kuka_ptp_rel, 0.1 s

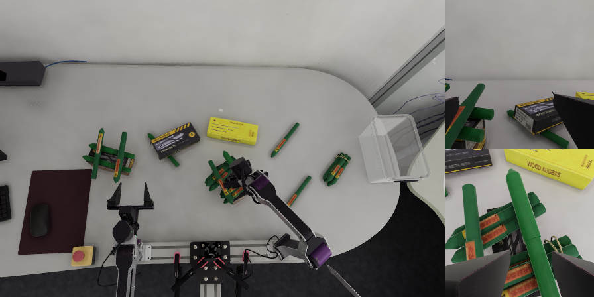R joints 38 81 69 -54 10 23, 273 -120 190, 40 10 -91, 23 -97 0, 39. L joints -1 1 1 -2 0 -1, 239 289 194, 100 -1 -3, -1 -100 1, 88. Camera -7 14 1301, 33 -6 -94, -2 -100 5

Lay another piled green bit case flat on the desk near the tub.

R: PTP_REL {A1 2.21, A2 -0.13, A3 0.49, A4 -0.71, A5 0.00, A6 0.04}
R: GRIP(39.9)
